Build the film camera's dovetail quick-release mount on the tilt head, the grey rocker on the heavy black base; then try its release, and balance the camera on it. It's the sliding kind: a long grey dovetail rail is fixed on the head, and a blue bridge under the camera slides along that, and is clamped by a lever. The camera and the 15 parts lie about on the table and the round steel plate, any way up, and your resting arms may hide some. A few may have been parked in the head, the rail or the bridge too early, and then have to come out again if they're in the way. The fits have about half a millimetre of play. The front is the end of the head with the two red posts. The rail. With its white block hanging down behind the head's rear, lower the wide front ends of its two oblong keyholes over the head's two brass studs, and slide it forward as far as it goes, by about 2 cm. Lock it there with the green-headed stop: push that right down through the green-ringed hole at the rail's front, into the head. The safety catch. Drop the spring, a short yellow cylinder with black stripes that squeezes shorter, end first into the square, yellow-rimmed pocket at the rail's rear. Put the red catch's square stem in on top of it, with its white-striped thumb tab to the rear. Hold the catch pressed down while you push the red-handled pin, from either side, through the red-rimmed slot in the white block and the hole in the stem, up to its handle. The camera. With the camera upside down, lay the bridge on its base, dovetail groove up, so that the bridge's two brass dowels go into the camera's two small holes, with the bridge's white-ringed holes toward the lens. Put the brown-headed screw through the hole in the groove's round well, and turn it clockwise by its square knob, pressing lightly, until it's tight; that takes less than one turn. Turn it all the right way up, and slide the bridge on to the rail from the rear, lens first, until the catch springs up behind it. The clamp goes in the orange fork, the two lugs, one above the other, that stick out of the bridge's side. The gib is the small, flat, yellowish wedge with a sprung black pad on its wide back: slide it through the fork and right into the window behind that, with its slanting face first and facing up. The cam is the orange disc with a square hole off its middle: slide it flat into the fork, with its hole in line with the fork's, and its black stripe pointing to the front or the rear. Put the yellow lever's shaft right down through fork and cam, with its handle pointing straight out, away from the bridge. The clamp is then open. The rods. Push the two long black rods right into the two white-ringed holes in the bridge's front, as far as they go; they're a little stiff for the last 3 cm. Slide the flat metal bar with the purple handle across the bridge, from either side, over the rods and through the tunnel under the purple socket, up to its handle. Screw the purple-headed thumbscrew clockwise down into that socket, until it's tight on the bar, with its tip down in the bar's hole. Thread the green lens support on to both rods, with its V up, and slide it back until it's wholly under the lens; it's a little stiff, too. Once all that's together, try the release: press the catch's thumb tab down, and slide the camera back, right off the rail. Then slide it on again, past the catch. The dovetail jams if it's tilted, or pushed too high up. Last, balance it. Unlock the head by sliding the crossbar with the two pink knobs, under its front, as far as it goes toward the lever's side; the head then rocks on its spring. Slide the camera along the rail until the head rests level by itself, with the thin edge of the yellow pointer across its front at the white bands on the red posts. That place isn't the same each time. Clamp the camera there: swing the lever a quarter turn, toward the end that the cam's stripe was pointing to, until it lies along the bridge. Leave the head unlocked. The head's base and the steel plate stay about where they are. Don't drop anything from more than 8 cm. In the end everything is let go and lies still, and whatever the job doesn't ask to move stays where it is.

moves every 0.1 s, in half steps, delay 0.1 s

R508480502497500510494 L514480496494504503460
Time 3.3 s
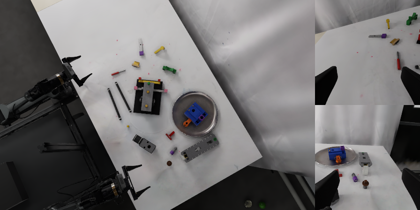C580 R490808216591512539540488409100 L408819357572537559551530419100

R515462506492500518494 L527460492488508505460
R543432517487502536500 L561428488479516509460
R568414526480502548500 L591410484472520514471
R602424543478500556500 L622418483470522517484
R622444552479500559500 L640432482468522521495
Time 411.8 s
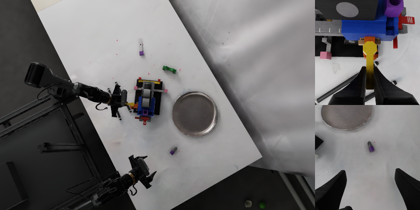C580 R496809229557574536554499416077 L461831306551586495491500400010

R493516496497500505500
R493516496496500507500
R494518494494500506500
R494516494495500504500
R494516494497500505500
R493516496496500507500
R493518496496498507500
R493518496494498506500
R493516496495498504500
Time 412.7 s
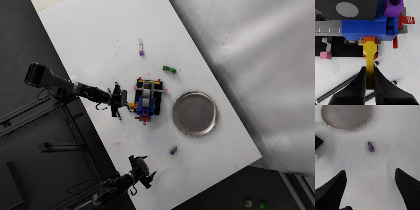C580 R496809229557574536554499416077 L461831306551586495491500400010

R494516494497500505500
R494516494497500505500
R493518496496500507500
R493518496496500507500 L501506498
R493516496496500507500 L501512498
R494516494497500505500 L500516500
R494516494495500504500 L500520500
R493516496497500505500 L501520498
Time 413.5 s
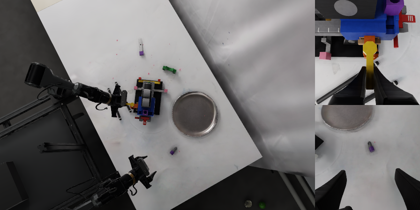C580 R496809229557574536554499416077 L461832306551586495490500401010

R493518496496500507500 L501516498
R494518494496500507500 L500520500
R493518496496500507500 L503522499
R493516496497500505500 L503518499
R493516496497500505500 L501512498
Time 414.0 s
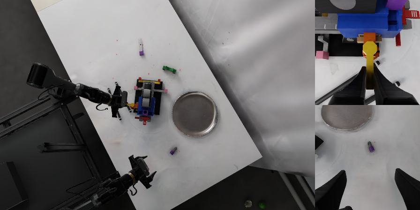C580 R496809229557574536554499416077 L461835306551586495490501401010

R494516494496500507500 L501508498
R494518494496500507500 L500508500
R493518496494500506500 L502508501
R493516496495500504500 L502508501
R493516496497500505500 L501508498
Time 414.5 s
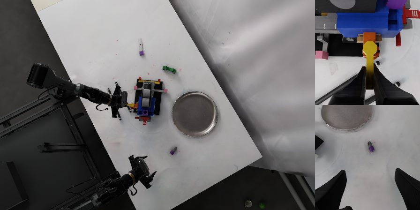C580 R496809229557574536554499416077 L461836306551586495490501401010

R494516494497500505500 L501508498
R494518494494500506500 L501506498
R494518494494498506500 L501506498
R494518494496500507500 L501508498
R494516494497500505500 L501508498
R493516496497500505500 L500508500
R493516496496500507500 L500508500
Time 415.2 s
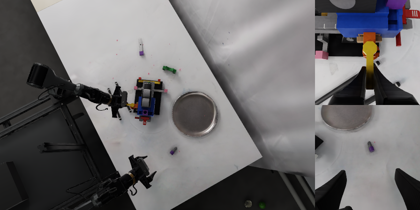C580 R496809229557574536554499416077 L461836306551586495490500401010

R493518496496500507500 L503506499
R494516494496500507500 L501508498
R493516496497500505500 L501508498
R493516496497500505500 L501506498
R493516496497500505500 L502506501
R494516494496500507500 L502506501
R494518494496500507500 L500508500
R493518496496500507500 L501506498
R493516496495498504500 L501506498
R493516496495500504500 L501508498
R494516494497500505500 L501506498
R494518494496500507500 L501506498
R494518494496500507500 L501508498
R493518496496500507500 L501506498
R493516496497500505500 L501506498
R493516496497500505500 L502502501
R493516496496500507500 L502498501500500500491
R494518494494500506500 L502498501500500500515
R494518494494500506500 L502500501500500500515
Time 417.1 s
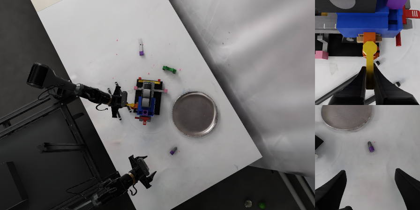C580 R496809229557574536554499416077 L461836306551586495490500400011

R494516494497500505500 L503500499500500500511
R493516496497500505500
R493516496497498505500
R493518496494498506500
R493518496494498506500
R494518494496500507500
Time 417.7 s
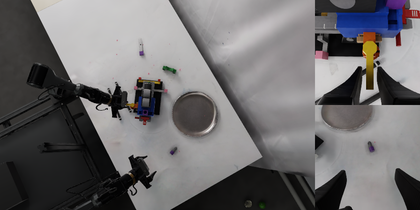C580 R496809229557574536554499416077 L461836306551586495490501401023

R494516494497500505500 L490480501
R493516496497500505500 L478460502
R493516496497500505500 L470440504497496498500
R493518496496500507500 L468428505495492497500
R494518494496500507500 L474448518480466503511
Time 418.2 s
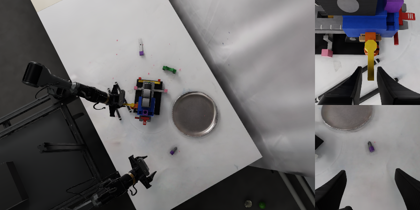C580 R496809229557574536554499416077 L459830307552585496491501400023

R494518494496500507500 L479472530469442510511
R493516496497500505500 L478500540458416518506
R493516496495500504500 L477514549453402522500
R493516496494500506500 L472522551452396524500
R494518494496500507500 L468528549454394525500
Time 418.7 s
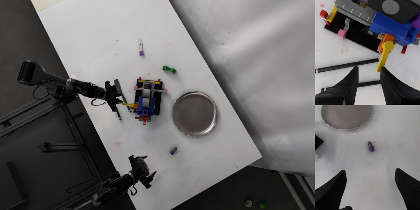C580 R496809229557574536554499416077 L455826314547588500536481409034

R494516494496500507500 L463534546458392527500
R493516496497498505500 L460538544461392529500
R493516496495498504500 L454540541465390531500
R494516494495500504500 L451542539466390532500
R494518494496500507500 L445544533470390534500
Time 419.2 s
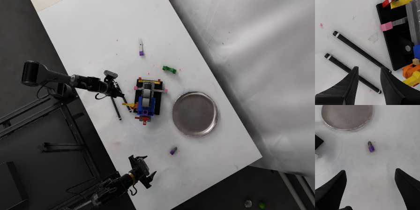C580 R496809229557574536554499416077 L448833323529596505590475465034

R494518494496500507500 L440544530472392535500
R493518496496500507500 L436548521479406534500
R493516496495500504500 L430550514484422537500
R493516496497500505500 L444560506491452529500
R494516494496500507500 L463566500495474518500
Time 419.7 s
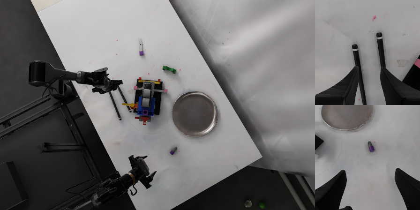C580 R496809229557574536554499416077 L438842329507600502595493530034

R494518494494500506500 L479548497497490510500
R494516494495500504500 L490526497498494503500
R493516496497500505500 L492510498
R494516494496500507500 L489506499
R494518494494500506500 L488506498
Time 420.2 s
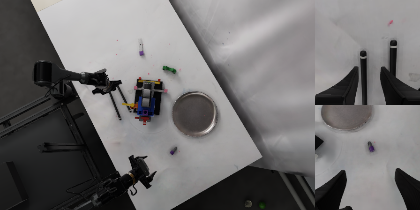C580 R496809229557574536554499416077 L436849329502600501593497536034

R493516496496498507500 L488506498498496503500
R493516496497500505500 L488506498497496505500
R494516494495498504500 L488504498497496505500
R494516494497500505500 L488504498497496505500
R493518496496500507500 L488504498
R493518496496500507500 L490504497
R493518496496500507500 L490504497
R494516494497500505500 L489504499
R494516494495500504500 L489504499
R493516496497500505500 L489504499
R493518496496500507500 L490504497
R493518496496500507500 L490504497
R494518494496500507500 L490504497
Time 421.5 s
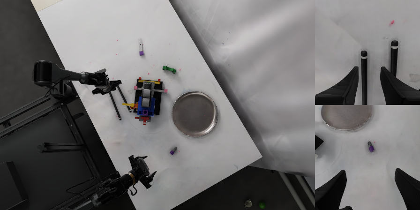C580 R496809229557574536554499416077 L436849329502600501593498537034

R494516494497500505500 L489504499
R493516496497500505500 L491504500
R493516496494500506500 L491504500
R493518496496500507500 L494502499
R494518494496500507500 L494502499
R494516494495500504500 L494502499
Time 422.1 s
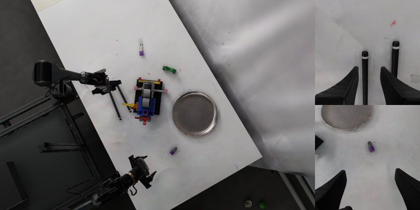C580 R496809229557574536554500416077 L435849329502600500593498537034

R493516496495498504500 L494502499
R493516496497500505500 L491516500
R494516494496500507500 L491526500
R494518494496500507500 L494528499
R493518496496500507500 L500520500
R493516496495500504500 L503516499
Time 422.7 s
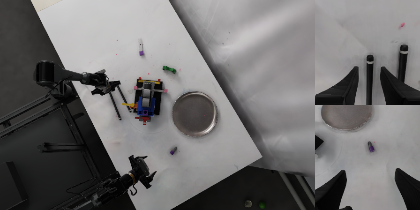C580 R496809229557574536554499416077 L433852329499600500592501538034

R493516496495500504500 L503516499
R494516494497500505500 L503518499
R494518494496500507500 L503518499
R494518494496498507500 L503518499
R494518494496498507500 L503514499
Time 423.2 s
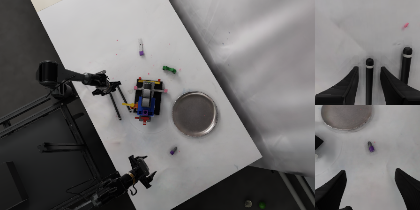C580 R496809229557574536554499416077 L434856329499600500592501538034

R493516496495498504500 L501508498
R493516496495500504500 L501504498
R493516496497500505500
R494518494496500507500
R494518494496500507500
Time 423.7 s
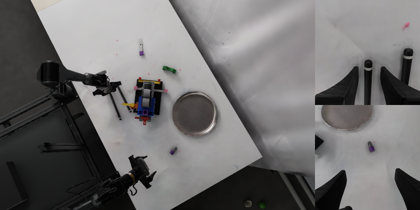C580 R496809229557574536554499416077 L434857329500600500592500539034

R493518496494500506500
R493516496495500504500
R494516494497500505500
R494516494497500505500
R493518496496500507500
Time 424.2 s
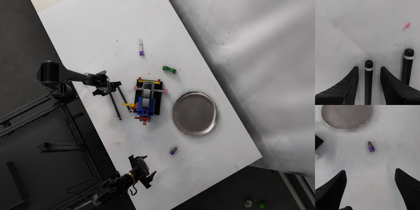C580 R496809229557574536554499416077 L434857329500600500592500539034

R493518496496500507500
R494518494496500507500
R494516494497500505500
R494516494495500504500
R493516496494500506500
R493518496496500507500
R494518494496500507500
R494516494495500504500
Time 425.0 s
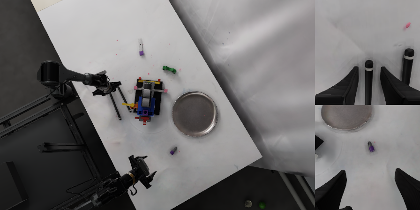C580 R496809229557574536554499416077 L434857329500600500592500539034

R493516496495498504500
R493516496497500505500
R494518494496500507500
R494518494496500507500
R493518496496500507500
R493516496497500505500
R494516494497500505500
R494516494496500507500 L500500500500500500466
R493518496494500506500 L500500500500500500466
R493516496494498506500 L500500500500500500481
R494516494497500505500 L500500500500500500490
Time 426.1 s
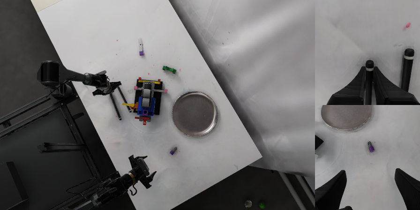C580 R496809229557574536554499416077 L434857329500600500592500539011

R494516494497500505500 L500500500500500500490
R494516494495500504500 L500500500500500500490
R493518496494500506500
R493518496496500507500
R494518494496500507500
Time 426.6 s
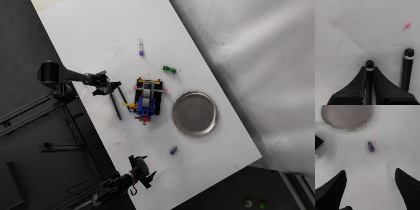C580 R496809229557574536553499416077 L434857329500600500592500538011

R494516494497500505500
R494516494495498504500
R494516494495498504500
R494518494496500507500
R493518496496500507500
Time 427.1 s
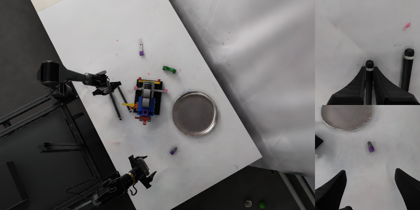C580 R496809229557574536554499416077 L434857329500600500592500538011

R493518496496500507500
R493516496497500505500
R494516494497500505500
R494516494496500507500
R493518496496500507500
R493518496496500507500
R493516496497500505500
R493516496497500505500
R494516494496500507500
R494518494496500507500
R493516496497500505500
R493516496497500505500
R493516496496500507500
R493518496494500506500
R494516494495500504500
R494516494497500505500
R494516494496500507500
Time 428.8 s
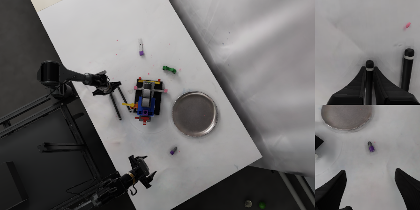C580 R495809229557574536553500416077 L434857329500600500592500538011

R493518496496498507500
R493516496495498504500 L499476502
R493516496495500504500 L499452502
R494516494496500507500 L501418503
R494518494496500507500 L501394503
